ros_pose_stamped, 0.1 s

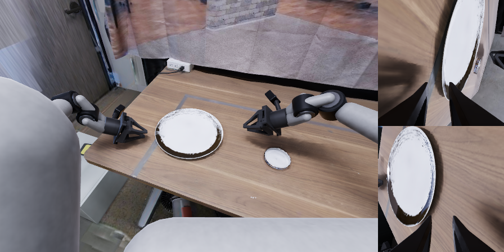R 518 -145 72, 31 69 -66, 10 -71 -69, 23. L 519 231 36, 18 -84 -52, 12 -50 86, 22. Base. Camera 64 60 544, 70 0 -72, 0 -100 0
right_pose: {position: {x: 0.5184, y: -0.1447, z: 0.0720}, orientation: {x: -0.910, y: 0.012, z: -0.168, w: 0.379}}
right_gripper: {position: 0.0232}
left_pose: {position: {x: 0.5187, y: 0.2308, z: 0.0358}, orientation: {x: 0.865, y: 0.100, z: 0.050, w: 0.489}}
left_gripper: {position: 0.0224}
base: {forward: 0.0000, left: 0.0000, turn_left: 0.000}

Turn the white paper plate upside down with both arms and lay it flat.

right_pose: {position: {x: 0.5193, y: -0.1274, z: 0.0582}, orientation: {x: -0.900, y: 0.046, z: -0.129, w: 0.414}}
right_gripper: {position: 0.0242}
left_pose: {position: {x: 0.5184, y: 0.2304, z: 0.0359}, orientation: {x: 0.865, y: 0.100, z: 0.050, w: 0.488}}
left_gripper: {position: 0.0243}
